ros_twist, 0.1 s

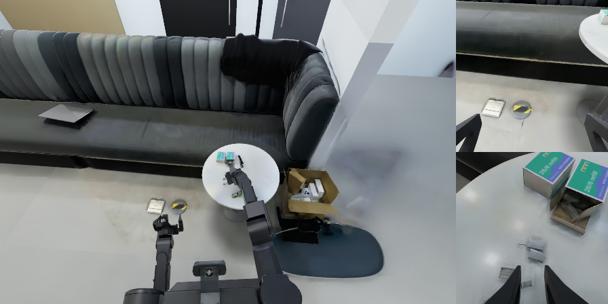R 713 -89 47, 65 33 -69, 44 -90 -1, 22. L 447 237 65, 94 2 -35, 1 -100 -1, 99. Camera -50 -46 1229, 62 -3 -78, -5 -100 0

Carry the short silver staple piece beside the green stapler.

right_twist: {linear: {x: -0.007, y: -0.002, z: -0.011}, angular: {x: 0.00, y: 0.00, z: 0.00}}
right_gripper: {position: 0.021}
left_twist: {linear: {x: 0.000, y: 0.000, z: 0.000}, angular: {x: 0.00, y: 0.00, z: 0.00}}
left_gripper: {position: 0.099}
